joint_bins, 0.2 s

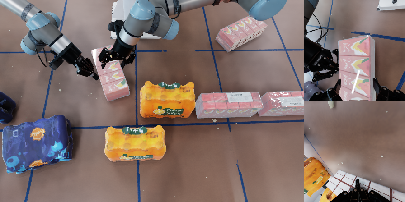R joints 18 -82 88 -10 82 163, 370 -191 28, 42 62 -66, -87 7 -49, 0. L joints -17 -136 -81 -126 -97 79, 345 -116 65, 15 -46 -88, -26 84 -48, 88. Camera 852 -4 791, -42 7 -90, 6 100 5

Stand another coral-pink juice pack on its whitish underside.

129 128 124 135 131 130 1 126 118 129 150 124 130 254
